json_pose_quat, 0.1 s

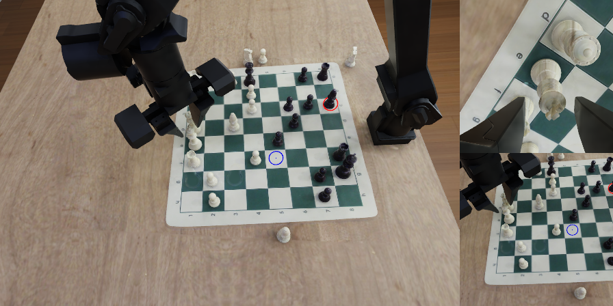R 369 9 67, -4 0 -100, -83 -56 3, 29. Camera 271 289 475, 6 -48 -88, -100 2 -7
{"arm": {"position": [0.369, 0.009, 0.067], "rotation": [0.008, 0.883, -0.469, -0.016], "gripper": 0.029}}

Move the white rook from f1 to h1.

{"arm": {"position": [0.369, 0.030, 0.083], "rotation": [0.008, 0.873, -0.488, -0.017]}}
